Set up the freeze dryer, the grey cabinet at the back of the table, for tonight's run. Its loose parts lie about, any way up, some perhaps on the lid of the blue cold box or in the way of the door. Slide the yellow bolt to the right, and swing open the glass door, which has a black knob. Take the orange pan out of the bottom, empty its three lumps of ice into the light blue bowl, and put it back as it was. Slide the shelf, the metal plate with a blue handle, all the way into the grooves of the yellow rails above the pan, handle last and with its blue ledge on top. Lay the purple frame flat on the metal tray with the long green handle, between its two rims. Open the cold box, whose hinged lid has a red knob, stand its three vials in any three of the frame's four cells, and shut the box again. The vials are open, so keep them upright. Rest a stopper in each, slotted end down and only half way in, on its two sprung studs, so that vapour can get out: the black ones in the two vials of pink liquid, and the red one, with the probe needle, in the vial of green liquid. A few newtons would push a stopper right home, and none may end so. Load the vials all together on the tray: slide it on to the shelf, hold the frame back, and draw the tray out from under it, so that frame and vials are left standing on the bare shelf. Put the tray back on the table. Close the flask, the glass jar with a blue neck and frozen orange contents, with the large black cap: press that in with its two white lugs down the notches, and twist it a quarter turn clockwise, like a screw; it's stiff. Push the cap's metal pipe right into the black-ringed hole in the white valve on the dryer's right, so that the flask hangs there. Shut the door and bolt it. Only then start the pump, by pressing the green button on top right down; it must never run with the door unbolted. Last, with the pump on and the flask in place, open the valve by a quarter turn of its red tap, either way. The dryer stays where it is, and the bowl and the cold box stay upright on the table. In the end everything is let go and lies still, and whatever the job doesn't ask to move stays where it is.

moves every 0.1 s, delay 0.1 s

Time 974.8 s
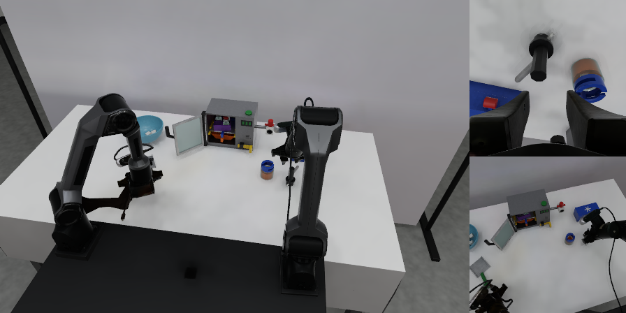C541 R550697471499593538401504488037 L419706467473558577405495471038

R505501493496497501500
R504500494496497502500
R504500494496497502500
R502500495497498502500
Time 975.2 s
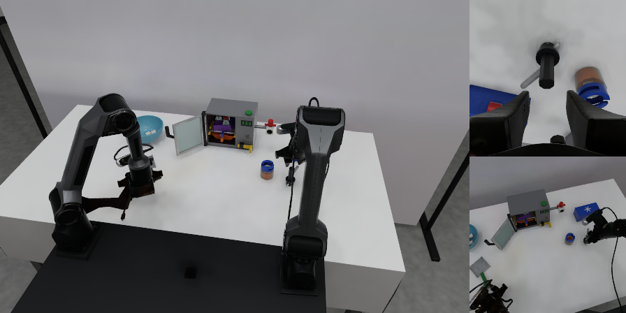C541 R553698469498594535401504485037 L419706467473558577405495471038

R500500497498499502500
R498500498
R497500498
R497500498
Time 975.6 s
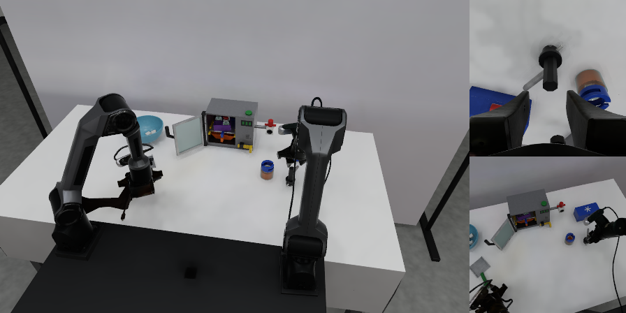C541 R553698468498594534401504484037 L419706467473558577405495471038

R497500498
R498500499
hold
hold
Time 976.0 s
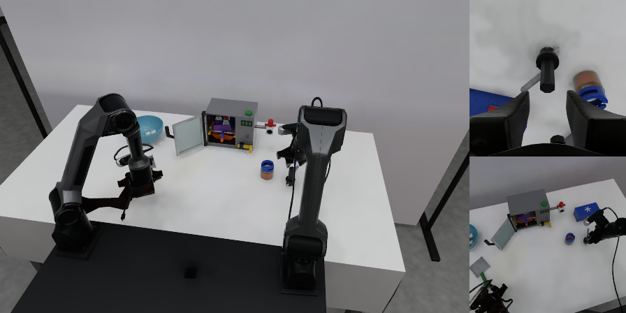C541 R553698468497594533401502484037 L419706467473558577405495471038

hold
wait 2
R500509502
R499515503
R499519504
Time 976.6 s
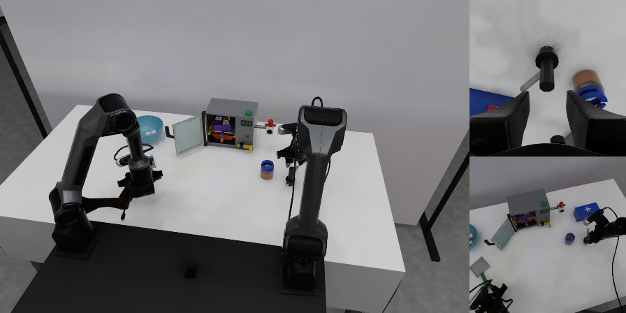C541 R552699468496594533401501483037 L419706467473558577405495471038

R500519505
R500517504
R499515502
R499514502
